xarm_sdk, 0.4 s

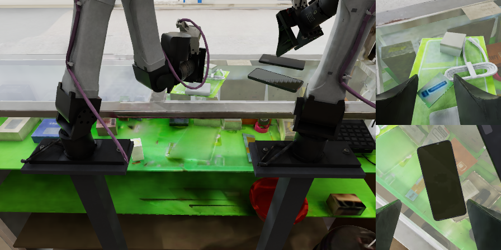R 335 -281 365, 52 46 -72, 64 -77 -2, 87. L 351 -3 284, 93 -31 -19, -32 -95 0, 47. Camera -415 -5 661, 78 3 -62, 3 -100 -1
right.set_servo_cartesian([334.9, -280.8, 364.7, -178.0, -44.3, 38.5])
right.set_gripper_position(848)
left.set_servo_cartesian([351.3, -3.4, 283.8, -179.6, -79.3, -19.0])
left.set_gripper_position(459)

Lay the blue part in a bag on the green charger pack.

right.set_servo_cartesian([334.9, -280.7, 364.7, -178.0, -44.2, 38.5])
right.set_gripper_position(850)
left.set_servo_cartesian([352.2, -7.7, 271.7, -177.8, -77.6, -22.1])
left.set_gripper_position(438)
